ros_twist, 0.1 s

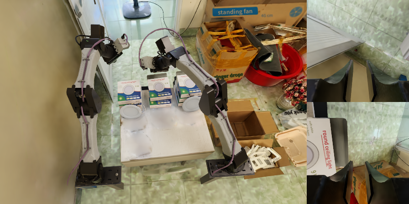R 532 -11 141, 41 46 -79, 86 8 50, 21. L 582 234 182, 52 -37 -77, -83 -42 -36, 23. Camera -131 41 896, 51 -1 -86, -6 -100 -2

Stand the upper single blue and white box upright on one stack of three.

right_twist: {linear: {x: 0.000, y: -0.001, z: 0.008}, angular: {x: 0.00, y: 0.00, z: 0.00}}
right_gripper: {position: 0.022}
left_twist: {linear: {x: 0.000, y: 0.000, z: 0.000}, angular: {x: 0.00, y: 0.00, z: 0.00}}
left_gripper: {position: 0.023}
